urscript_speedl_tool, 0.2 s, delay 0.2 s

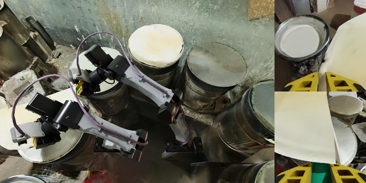R -261 553 295, -82 47 -32, -38 -3 93, 18. L -372 550 83, -72 54 -44, -53 -1 85, 9. Camera 1694, -2 89 46, 100 2 0

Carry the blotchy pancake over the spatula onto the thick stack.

speedl(in_tool([-0.006, 0.008, -0.004, -0.01, 0.01, 0.01]), a=5) # right
rq_move(255) # right
speedl(in_tool([0.002, 0.001, 0.000, 0.00, 0.00, 0.00]), a=5) # left
rq_move(255) # left
